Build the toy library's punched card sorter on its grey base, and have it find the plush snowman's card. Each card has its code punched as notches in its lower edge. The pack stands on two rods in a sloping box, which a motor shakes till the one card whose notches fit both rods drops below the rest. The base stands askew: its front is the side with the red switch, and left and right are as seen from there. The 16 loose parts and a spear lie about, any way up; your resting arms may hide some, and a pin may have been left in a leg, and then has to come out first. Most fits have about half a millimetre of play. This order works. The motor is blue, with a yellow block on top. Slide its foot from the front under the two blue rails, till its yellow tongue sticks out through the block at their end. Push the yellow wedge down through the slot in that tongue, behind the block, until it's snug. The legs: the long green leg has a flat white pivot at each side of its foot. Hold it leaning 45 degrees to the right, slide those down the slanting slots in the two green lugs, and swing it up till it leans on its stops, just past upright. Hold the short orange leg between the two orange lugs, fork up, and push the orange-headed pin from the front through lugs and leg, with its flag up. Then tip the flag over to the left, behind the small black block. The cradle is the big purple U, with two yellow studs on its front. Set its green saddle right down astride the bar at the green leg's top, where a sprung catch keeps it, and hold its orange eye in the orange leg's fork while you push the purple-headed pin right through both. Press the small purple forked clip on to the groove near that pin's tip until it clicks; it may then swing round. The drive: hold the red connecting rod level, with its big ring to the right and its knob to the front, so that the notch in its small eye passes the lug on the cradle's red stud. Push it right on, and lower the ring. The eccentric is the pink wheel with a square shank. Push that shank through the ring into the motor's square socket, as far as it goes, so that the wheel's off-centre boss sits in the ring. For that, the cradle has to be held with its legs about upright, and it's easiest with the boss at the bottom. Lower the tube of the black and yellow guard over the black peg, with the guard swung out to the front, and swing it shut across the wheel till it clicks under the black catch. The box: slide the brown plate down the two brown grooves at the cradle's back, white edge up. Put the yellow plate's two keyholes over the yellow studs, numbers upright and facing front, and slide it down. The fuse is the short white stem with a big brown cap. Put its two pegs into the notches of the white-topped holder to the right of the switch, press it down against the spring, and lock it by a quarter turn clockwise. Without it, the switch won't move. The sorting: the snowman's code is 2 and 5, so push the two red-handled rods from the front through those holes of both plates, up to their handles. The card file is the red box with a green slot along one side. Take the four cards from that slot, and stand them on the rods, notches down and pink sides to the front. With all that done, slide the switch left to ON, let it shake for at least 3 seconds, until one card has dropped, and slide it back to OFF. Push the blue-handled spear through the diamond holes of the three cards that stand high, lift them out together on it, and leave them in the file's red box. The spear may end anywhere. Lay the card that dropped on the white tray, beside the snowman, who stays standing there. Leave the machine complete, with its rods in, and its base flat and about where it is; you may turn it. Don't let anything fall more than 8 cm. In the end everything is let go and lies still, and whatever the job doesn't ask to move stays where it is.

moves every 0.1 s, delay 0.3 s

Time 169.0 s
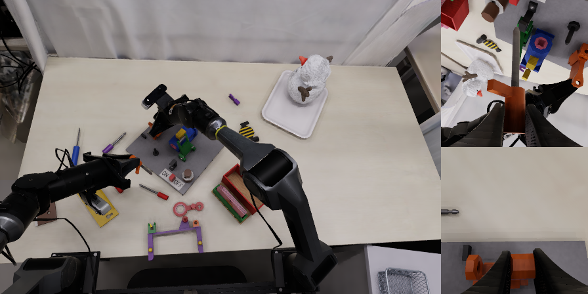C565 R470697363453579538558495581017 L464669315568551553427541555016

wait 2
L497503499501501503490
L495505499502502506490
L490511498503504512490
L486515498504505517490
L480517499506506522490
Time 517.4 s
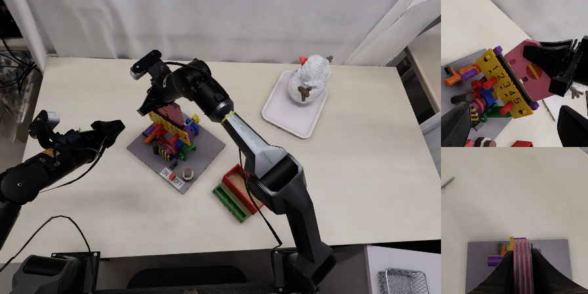C565 R471662358457583534561499579011 L454645322541555573568429516070

R497502499
R497501499
R497501499
R497501499
R497501499
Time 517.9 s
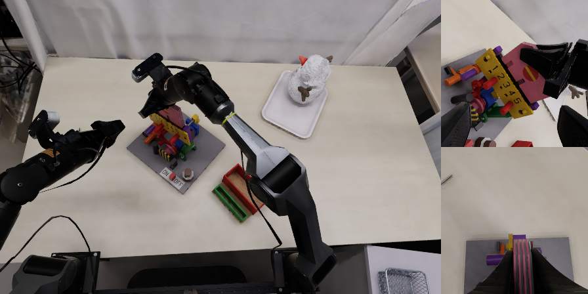C565 R471664358457583534562500579011 L454645322541555573568429516070

R498501499
hold
hold
hold
hold
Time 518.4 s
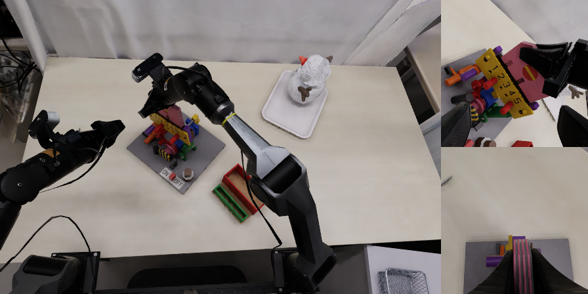C565 R471664358456583535562499579011 L454645322541555573568429516070

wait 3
R500501500
R500503499
R500505499
R501506499
R501507500
R502507500
R502508501
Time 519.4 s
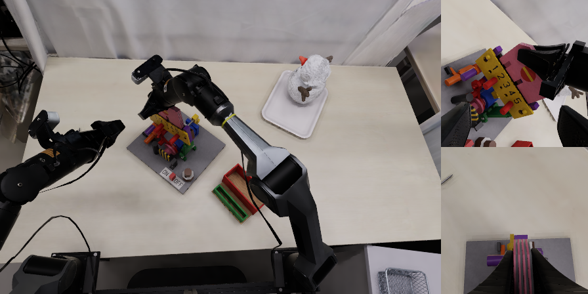C565 R471665357456583535561499579011 L454645322541555573568429516070

R502508501
R502508501
R502508501
R502505501
R502505500
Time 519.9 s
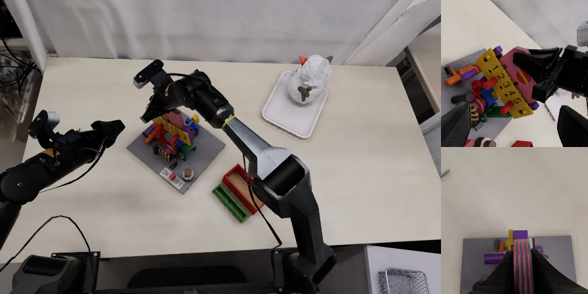C565 R471669357457583535561498579011 L454645322541555573568429516070

R501506500
R501505500
R501506500
R501506500
R501504500
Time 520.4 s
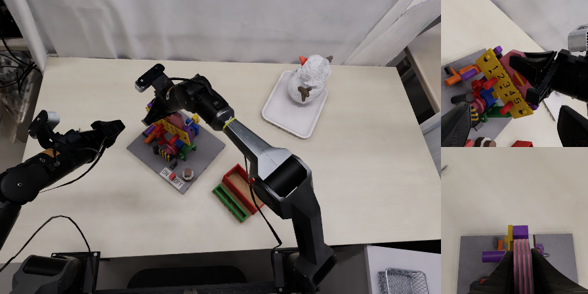C565 R472672357457583535561498579011 L454645322541555573568429516070

R500502501
hold
hold
hold
R500500501500500501521
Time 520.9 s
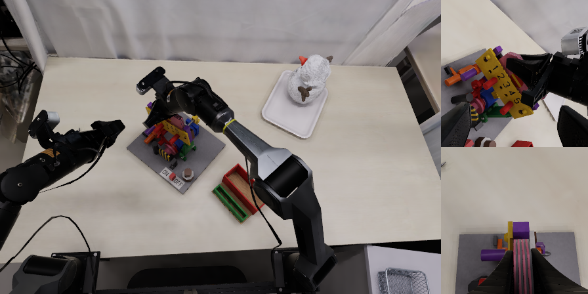C565 R472673356457583535561498580011 L454645322541555573568429516070

R500500501500500501521
R500500501500500500515
R502503500
R502504500
R502503500
R502503500
R502503500
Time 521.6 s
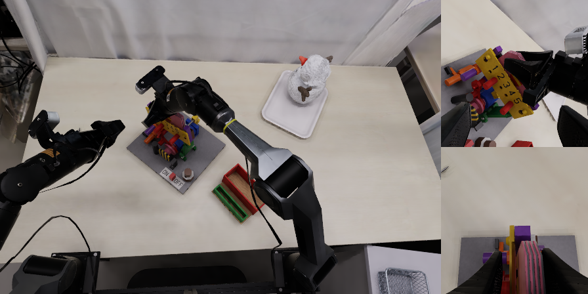C565 R471672357455582535560498580031 L454645322541555573568429516070

R502503500
R501502500
R501502500
hold
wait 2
R506492496 L502509503500501504500
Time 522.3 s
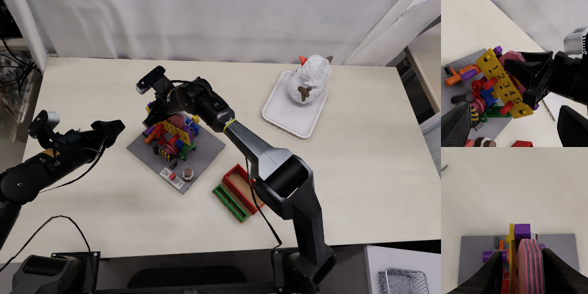C565 R472672356456583535560499580031 L454645322541555573568429516070

R511484491500500498500 L504519506500502507500
R518473486501501499500 L506529509499504511496
R522464484 L507535511499505513500
R522464486502502501500 L507534511500506513500
R525466486503503502500 L507533508501506513491
R527468485503504502500 L508530507502507513491
R528468484504504502500 L509531506502507513500
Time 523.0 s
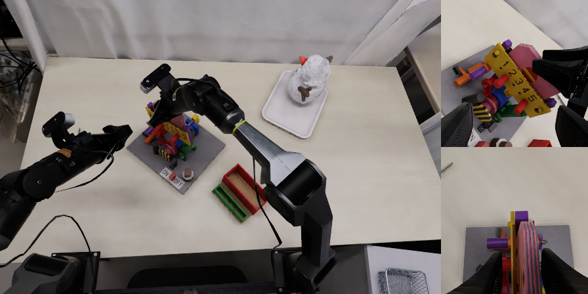C565 R478663352456582536561498579031 L457655324537561570578438512067

R520475489504503502500 L507523505501506510500
R521476488504503503500 L507522503502506510490
R525476486504504503500 L509523502502508511490
R529473482505505503500 L510527501503509512495
R521477487504504503500 L507521501502507509500
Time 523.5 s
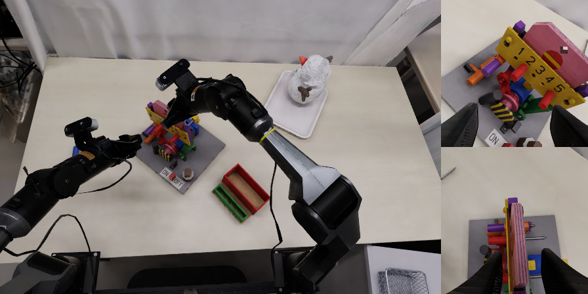C565 R487651346456580540564497576031 L461666326535565568586450504053

R522479486505504503500 L508520499503507509491
R526481483505504503500 L510521498503508509491
R531480479505504504500 L511524497503509510500
R523483485504503503500 L508519499502507508500
R523485483505503503500 L508518498502508508492
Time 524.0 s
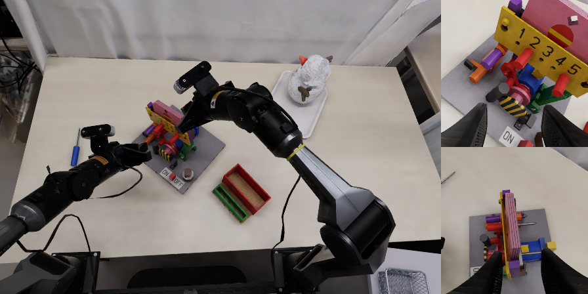C565 R498643339456577546569497573031 L465675325533567566592462492040

R526487479505504504500 L510519496503509508492
R531486476505505504500 L512522494504511509500
R524487483504504503500 L509517496503508507500
R524490482505504503500 L509516495503508506500
R527494478505504503500 L510517493503509507500
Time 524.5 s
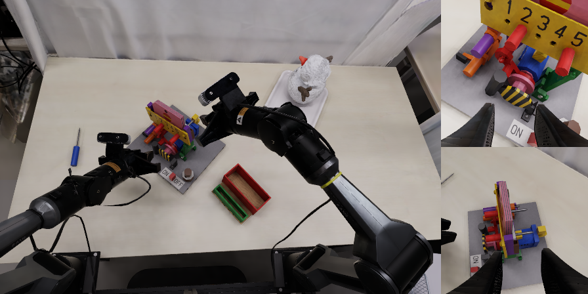C565 R509637331455573551573497569031 L469683323533569564594474479032

R531495473505505504500 L512520491503511508500
R524495481504504503500 L509516494503509506500
R523498480505504504500 L509515493503509506500
R526502477505504504500 L511516491503510506500
R530504473506504504500 L513518488504512507500
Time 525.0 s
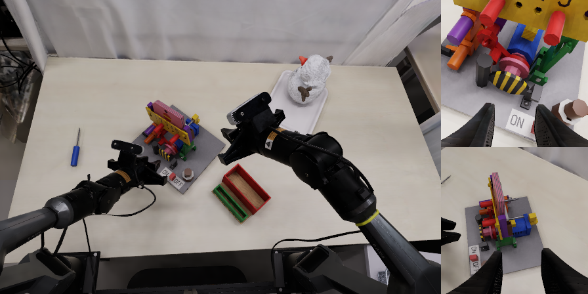C565 R521634321455568557576497564031 L473689320535570562593484466032

R523502481505503503500 L509515491503509506500
R522505481505504503500 L508513491503509505500
R521507481505504503500 L508512491503509505500
R521509481505504503500 L508512491503508504500
R517507483505503503500 L507511492502507504500
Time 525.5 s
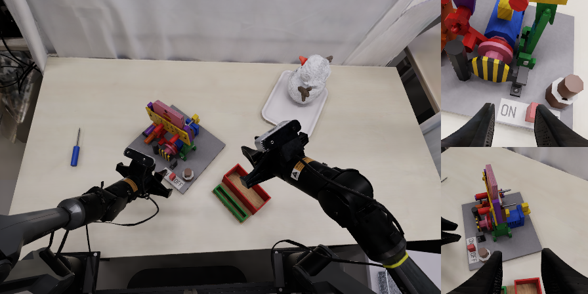C565 R532636311455563563580498560031 L478695316539570560588492452032

R512504489504502503500 L504508495502505503500
R509504492503501502500 L503507495501505503500
R507505493503501502500 L502507496501504502500
R506505493503501502500 L503506496501504502500
R505504494503501502500 L502506496501503502500
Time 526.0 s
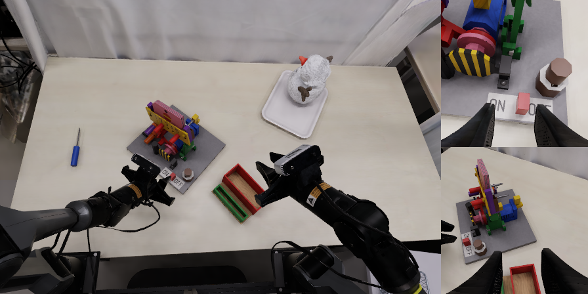C565 R539638306456559568583498556031 L480697314541570558584497446032

R505503495503501501500 L502506496501503502500
R504503495503500501500 L501506496500503502500
R504504495 L501506497
R503503495 L501505497500502501500
R501501497 L500504498
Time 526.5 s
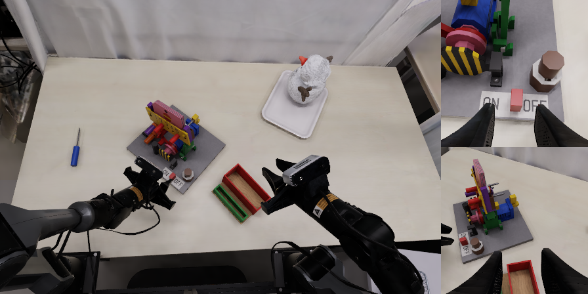C565 R542640303456557570584498554031 L481699312542570557581499442032

L500503499
L500503499
R498501499 L499503499
R498501499 L499503499
hold
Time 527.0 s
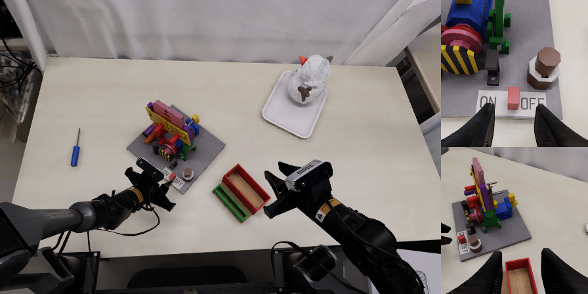C565 R543640302456556571584497554031 L481699312543570557580500440032

hold
hold
hold
hold
hold
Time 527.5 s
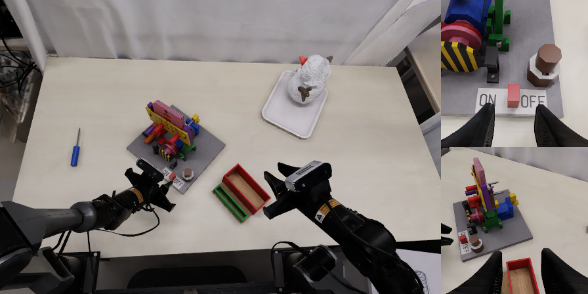C565 R543641302456555571584498554031 L481700311542571557580500440032

hold
L504506506
L506511510
L508511513
L509507514
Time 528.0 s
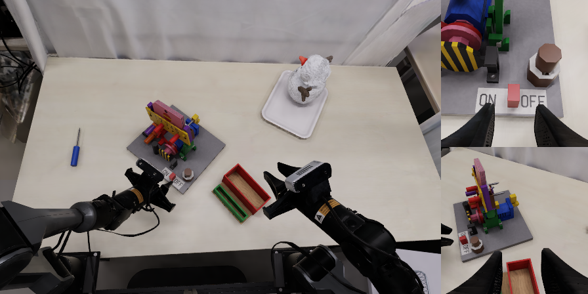C565 R543641302456555571584498554031 L481702311542571556580500440032

L508505513501498499500
L507504511
L506502509
L505502509
L505502510
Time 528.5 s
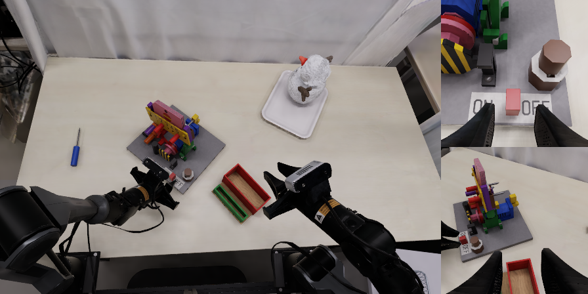C565 R543641302456555571584498554031 L484706315542572556580500440032

L506503510
L505502509
L504499507
L503497505
L502497505
